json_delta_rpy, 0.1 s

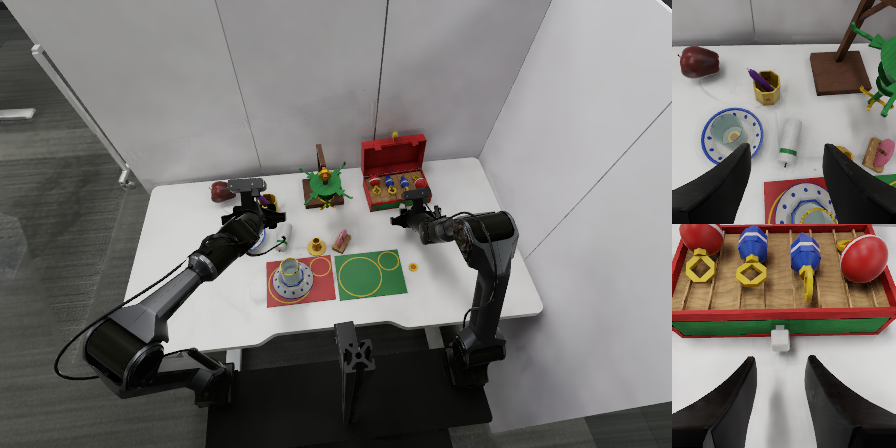R 453 -243 54, 76 8 -64, 11 -99 0, 35. L 343 171 249, 70 -6 -72, -4 -100 4, 50. Camera -181 10 975, 55 -2 -84, -7 -100 -1

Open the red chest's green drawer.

{"right": {"grip": 0.36}}
